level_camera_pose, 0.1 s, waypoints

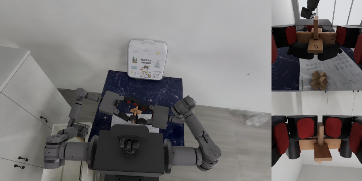R -17 1181 538, -97 7 21, -21 0 -98, 1. L 17 1129 521, 96 14 -26, -27 5 -96, 69. Camera 1333, 1 84 54, 100 -1 0
R496795385403507521479500402001 L504782380596514474473505404069

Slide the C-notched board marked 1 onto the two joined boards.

R496795385403507522478499402000 L502782381596514475474505404106
